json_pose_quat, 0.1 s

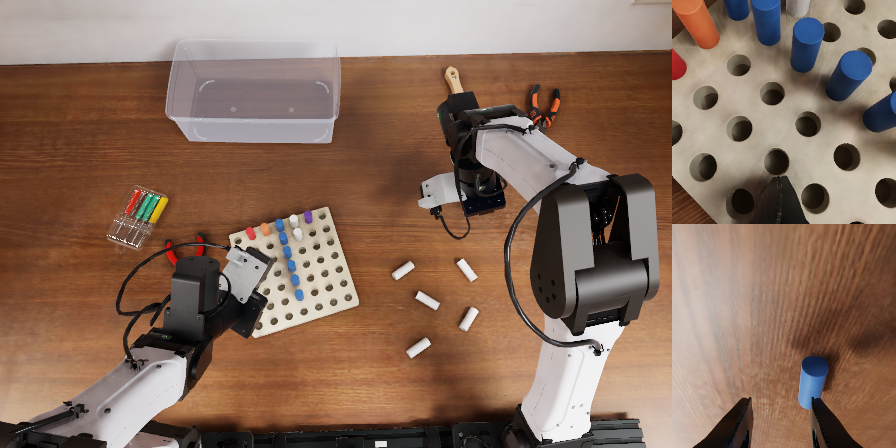R 398 -253 39, -1 -38 -93, 100 8 -4, 29. L 261 153 29, 54 -36 -76, -54 -84 1, 0. Camera 68 29 794, 37 -2 -93, -3 -100 1
{"right": {"position": [0.398, -0.253, 0.039], "rotation": [0.128, 0.664, 0.723, -0.145], "gripper": 0.029}, "left": {"position": [0.261, 0.153, 0.029], "rotation": [0.101, 0.901, -0.266, 0.329], "gripper": 0.000}}

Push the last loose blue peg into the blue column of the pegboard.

{"right": {"position": [0.415, -0.258, 0.053], "rotation": [0.162, 0.659, 0.722, -0.131], "gripper": 0.030}, "left": {"position": [0.252, 0.157, 0.019], "rotation": [0.097, 0.907, -0.266, 0.311]}}
